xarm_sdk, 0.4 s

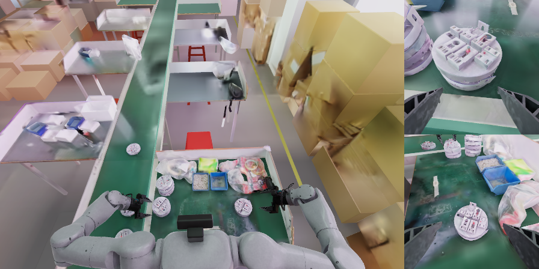R 283 -356 173, 23 71 -67, 95 -31 0, 83. L 310 289 35, 8 -67 -74, -99 -11 -1, 77. Camera -113 -18 1223, 64 -2 -76, -4 -100 -1
right.set_servo_cartesian([282.6, -355.5, 172.9, 179.9, -47.8, 72.1])
right.set_gripper_position(850)
left.set_servo_cartesian([310.3, 289.4, 35.0, -179.5, -42.1, -84.3])
left.set_gripper_position(793)

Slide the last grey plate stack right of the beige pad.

right.set_servo_cartesian([282.5, -355.6, 172.8, 180.0, -47.8, 72.1])
right.set_gripper_position(843)
left.set_servo_cartesian([316.1, 274.3, 17.6, -180.1, -43.1, -83.9])
left.set_gripper_position(788)
